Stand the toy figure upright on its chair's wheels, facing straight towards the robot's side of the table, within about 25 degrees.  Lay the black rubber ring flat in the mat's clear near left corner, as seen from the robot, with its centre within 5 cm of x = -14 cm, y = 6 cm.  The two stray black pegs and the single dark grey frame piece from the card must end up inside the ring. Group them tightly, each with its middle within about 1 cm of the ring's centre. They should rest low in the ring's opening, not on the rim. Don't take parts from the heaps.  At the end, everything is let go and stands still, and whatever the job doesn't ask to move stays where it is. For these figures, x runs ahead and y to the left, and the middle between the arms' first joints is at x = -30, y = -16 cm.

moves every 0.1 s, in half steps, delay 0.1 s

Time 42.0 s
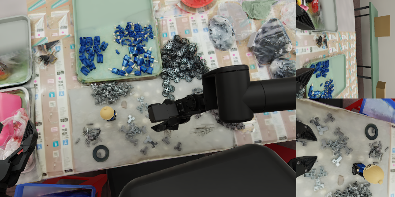C577 R505697276451586488476500597032e612611274 L413646270499537593600500501078e389554190

R558514542500506498500
R558514542500506498500
R558512542500504500500
R560512542500504500500
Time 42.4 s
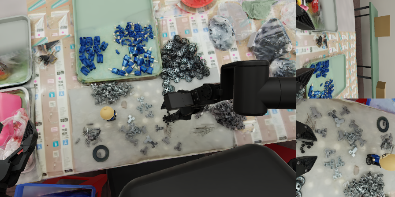C577 R515699284451586490479500598032e620606270 L413646270499537593600500501078e389554190

R558512542
R538508526
R531508523
R529506521
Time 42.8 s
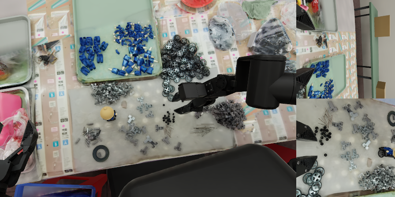C577 R525701291451586490480500598032e625603267 L413646270499537593600500501078e389554190

R534508526
R523506518500502498500
R517510511
R511512508
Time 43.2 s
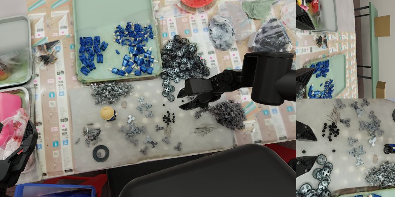C577 R529702295451587491481500598032e626601266 L413646270499537593600500501078e389554190

R511514506
R510514502
R506512499
R502512498
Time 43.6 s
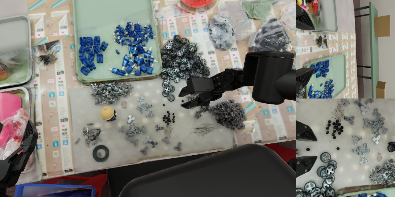C577 R531704296451587491481499598032e626602266 L413646270499537593600500501078e389554190

R500514498
R501512496
R501508496e501510492
R498504498e501508492
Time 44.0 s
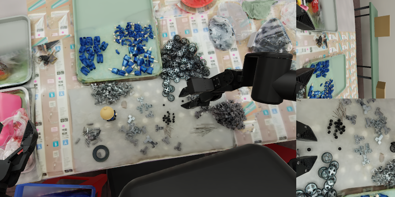C577 R532706296451587491481500598032e626603266 L413646270499537593600500501078e389554190

R499502496
hold
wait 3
R500510498500500500491
R501520494500500500491
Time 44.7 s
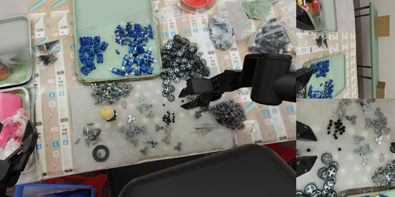C577 R532707296451587491481500598031e626604265 L413646270499537593600500501078e389554190

R501518496500500500493
R501512496
R500504500500500500476
R500502500500500500476
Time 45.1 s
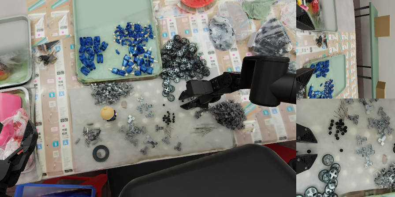C577 R532709295451587491481500598020e625605265 L413646270499537593600500501078e389554190

R500502500500500500484
R500502500500500500494
R500502500500500500494
R500502500500500500494
R500496500
R502492500
R502462500
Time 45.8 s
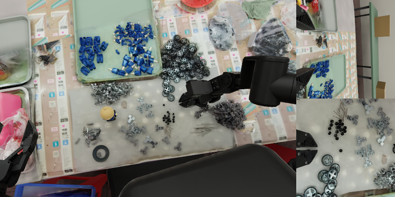C577 R531709295451587490481500598007e626604265 L413646270499537593600500501078e389554190

R500434502
R497450508
R497480508
R502496502
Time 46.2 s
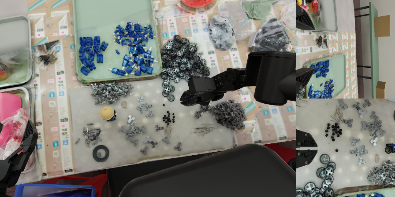C577 R532702295451587490481500598007e628601265 L413646270499537593600500501078e389554190

R500496502
R500496502
R500496502
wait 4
R491492493
R484486487
R461468476502498502494
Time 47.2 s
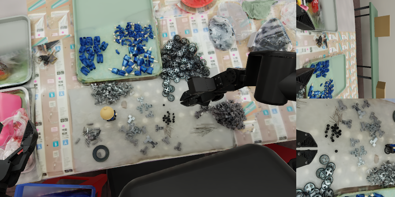C577 R531700294452587490481501598007e628601265 L413646270499537593600500501078e389554190

R443454463502496502494
R434454457502492502494
R438464460502494502494
R452476472
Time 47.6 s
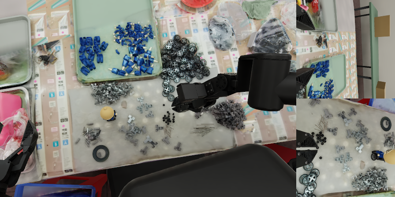C577 R521693287452587489479500598007e625602267 L413646270499537593600500501078e389554190

R452490470500496500494
R447500465500494500494
R440504458500494502494e458546512
R444510459500494502494e457550505
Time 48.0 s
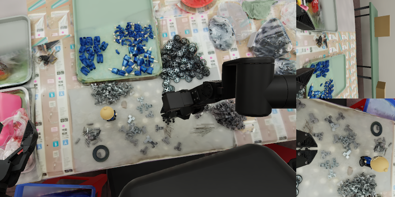C577 R510691280452587489476500597007e618608271 L413646270499537593600500501078e389554190

R440512454
R442512454500496502494
R442514454498494500494
R444516457
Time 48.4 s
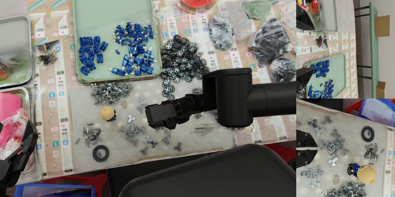C577 R500693273452587487473499596007e610616273 L413646270499537593600500501078e389554190

R444514457500496502494
R444514455500494502494
R446516455
R444514457500496500494
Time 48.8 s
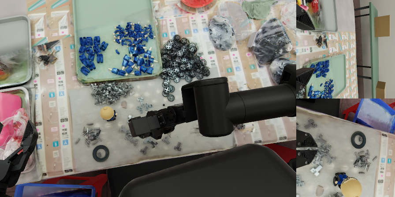C577 R490696265452587486470499595007e599623274 L413646270499537593600500501078e389554190

R444514459498496500494
R441514462498496500494
R441516466500496500494
R441514466500494500494
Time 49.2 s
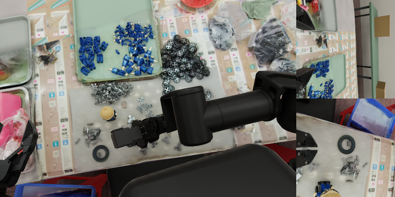C577 R478698258453587484468500595007e586629273 L413646270499537593600500501078e389554190

R440514468
R438514470e438522484
R442514471500498500494
R450514472
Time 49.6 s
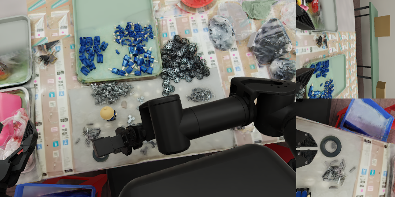C577 R466701253453587483465500594007e574632272 L413646270499537593600500501078e389554190

R464510482
R470512485
R476516488
R478514486
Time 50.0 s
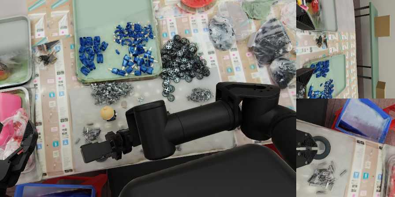C577 R459703250454587483465500594007e566634270 L413646270499537593600500501078e389554190

R485510490
R489510492
R493512495
R493514495
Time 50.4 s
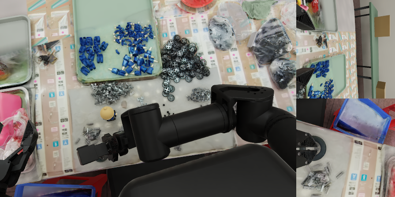C577 R457705249454587483465500594007e563635268 L413646270499537593600500501078e389554190

R493514495
R495510495
R495508495
R495508495
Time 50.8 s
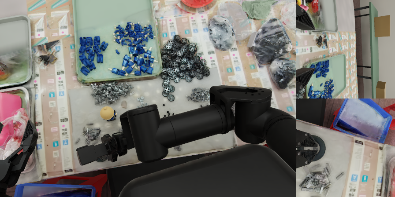C577 R456707248454587483465500594007e563635268 L413646270499537593600500501078e389554190

R497506495
R499504496
R499502496
R499502496
R499502496
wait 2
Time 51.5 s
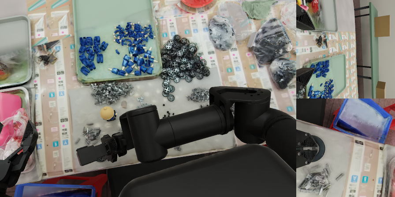C577 R455708248454587483465500594007e562635267 L413646270499537593600500501078e389554190

hold
hold
hold
R500502502
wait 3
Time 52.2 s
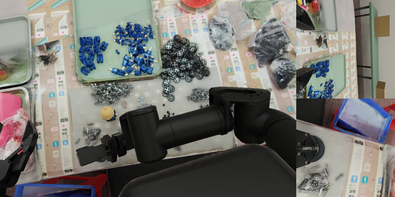C577 R455709248454587483465500594007e562635267 L413646270499537593600500501078e389554190

R500502502500498500514
R500502502500498500508
R500500502500500500505
hold
hold
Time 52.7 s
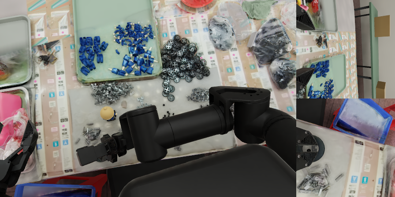C577 R455709248454587483464500593014e562635268 L413646270499537593600500501078e389554190

hold
R500488500
R500476500
R511470508
R524472514500504502500
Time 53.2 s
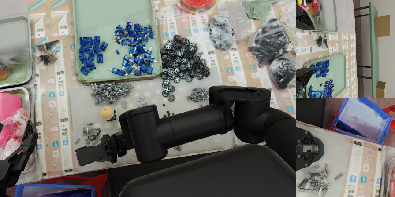C577 R456706247454587482464500593014e563635268 L413646270499537593600500501078e389554190

R553462527502508500500
R572448532500510500500
R570450531500510502500
R562460530500508500500
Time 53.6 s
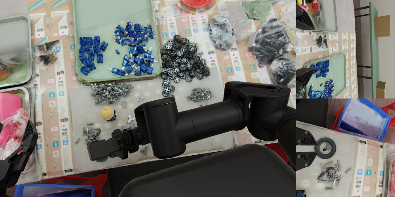C577 R467697252453587485469500595014e573634270 L413646270499537593600500501078e389554190

R549472520500506500500
R547488526500506502500
R556502527500508500500
R559510534500508498500
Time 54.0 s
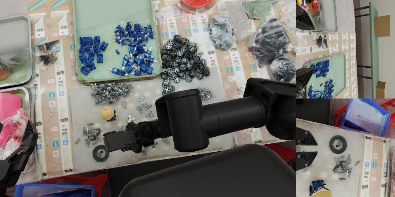C577 R477693258452587487474500596014e585632270 L413646270499537593600500501078e389554190

R551510534500508500500e560472507
R550512540500508500519e557468509
R549512550502508500519
R547514548500506500514
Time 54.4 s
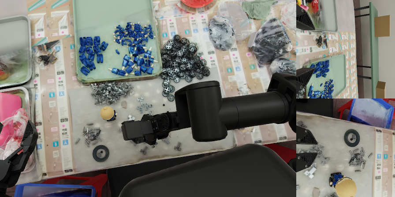C577 R488695265451586489479500598023e597627271 L413646270499537593600500501078e389554190

R547514548500508498505
R548514554502508498500
R546512552500508500500
R548514552500508498500
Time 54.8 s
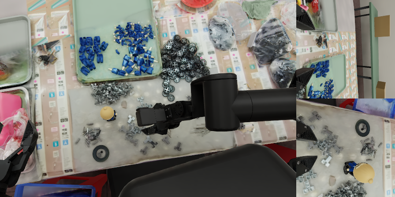C577 R496698274450586492484500599031e606622270 L413646270499537593600500501078e389554190

R546514552502508498500
R546512552502508500500
R547512550500506500500
R531510533
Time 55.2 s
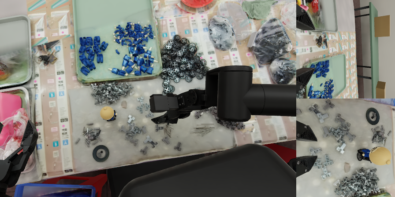C577 R505700283450586494489500599031e613617268 L413646270499537593600500501078e389554190

R524508528e511496492
R523508524
R525510524
R518508517
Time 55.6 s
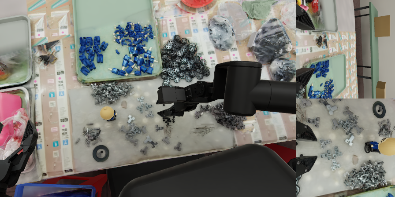C577 R510702289450586495489500599031e616616267 L413646270499537593600500501078e389554190

R512510512
R509514509
R507514507
R508514503
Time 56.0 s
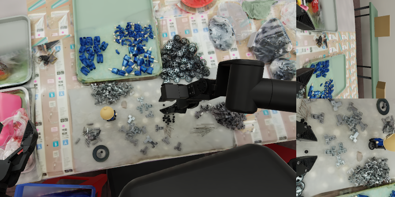C577 R512704291450586495490500599031e617615267 L413646270499537593600500501078e389554190

R504512501
R504512499
R502512498
R500510498
